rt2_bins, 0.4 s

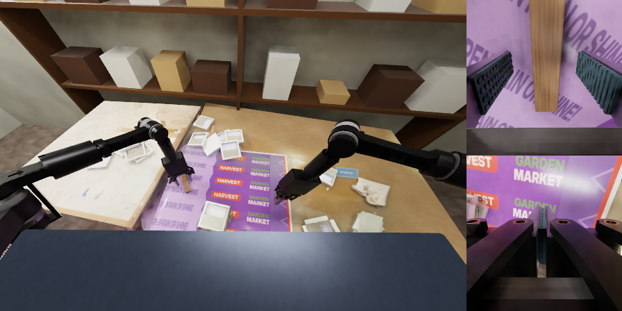R 363 -178 149, 0 24 -97, 1 -97 -24, 0. L 517 264 22, -1 -1 -100, 45 -89 0, 62. Base. Camera 110 -2 773, 61 1 -79, 1 -100 0

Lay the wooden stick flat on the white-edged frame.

0 128 128 128 128 128 128 255 128 129 122 130 128 128 225 128 128 129
